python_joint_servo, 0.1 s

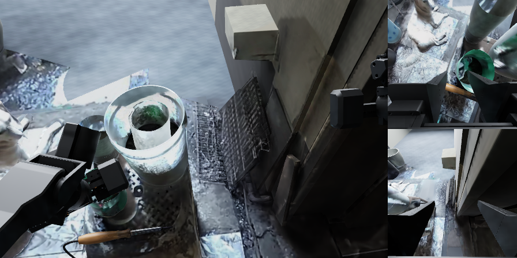R joints 0 71 74 -45 -1 1, 353 -307 276, 74 1 -67, 0 -100 -2, 86. L joints -20 84 59 -45 -15 -38, 315 241 112, 41 13 -90, 35 -94 3, 41. Camera 13 52 700, 60 -8 -80, -14 -99 0
right.servo_j([0.005, 1.232, 1.285, -0.784, -0.009, 0.013])
right.gripper.move(0.086)
left.servo_j([-0.350, 1.460, 1.033, -0.790, -0.259, -0.668])
left.gripper.move(0.041)

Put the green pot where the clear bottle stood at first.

left.servo_j([-0.337, 1.491, 1.006, -0.729, -0.263, -0.656])
